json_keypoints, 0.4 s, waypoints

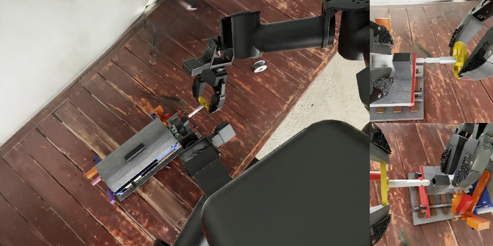R 325 -224 107, -21 53 -82, 92 -17 -34, 66. L 339 -105 124, 60 -28 -75, -75 13 -65, 20. Camera 180 48 953, 18 -20 -96, -75 -66 0
{"right": {"points": [350.1, -288.4, 205.7, 285.7, -217.0, 122.0, 365.0, -231.9, 92.4]}, "left": {"points": [266.4, -71.9, 213.8, 323.6, -102.4, 110.9, 353.5, -107.6, 136.7]}}

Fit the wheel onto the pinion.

{"right": {"points": [349.5, -278.0, 205.7, 305.1, -210.4, 114.2, 347.4, -218.2, 99.2]}, "left": {"points": [266.6, -71.9, 213.8, 331.2, -103.7, 117.3, 346.2, -106.3, 130.3]}}
